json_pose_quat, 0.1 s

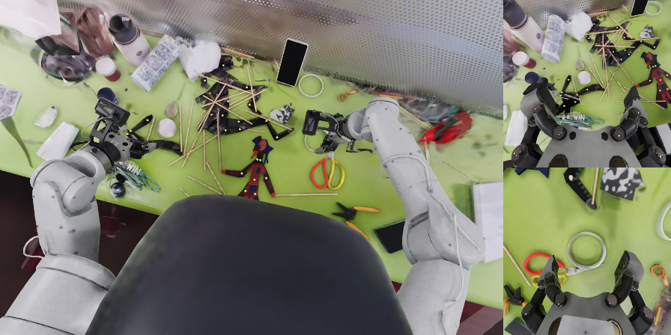R 507 -136 42, 1 42 -91, 100 -1 1, 110. L 349 353 210, 77 -18 -61, -25 -97 -2, 121. Camera 178 8 960, 18 5 -98, 25 -97 0
{"right": {"position": [0.507, -0.136, 0.042], "rotation": [0.151, -0.693, -0.688, -0.157], "gripper": 0.110}, "left": {"position": [0.349, 0.353, 0.210], "rotation": [0.045, 0.889, -0.118, 0.441], "gripper": 0.121}}

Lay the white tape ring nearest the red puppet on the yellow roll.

{"right": {"position": [0.504, -0.125, 0.018], "rotation": [0.153, -0.693, -0.688, -0.153]}}
